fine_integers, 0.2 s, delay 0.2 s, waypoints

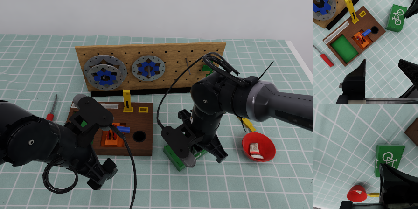R 294 -79 55, 0 0 -100, 83 56 0, 2. L 235 144 124, 30 -25 -92, -65 -76 -1, 87. Camera 34 32 551, 63 -2 -78, 0 -100 3
29411,-7885,5484,14761,27727,-26,240,23459,14434,12438,27740,-10338,5590,8734

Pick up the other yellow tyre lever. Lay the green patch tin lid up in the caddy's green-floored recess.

31583,-10924,6182,18888,25325,174,3588,23484,14462,12455,27733,-10412,5538,8810
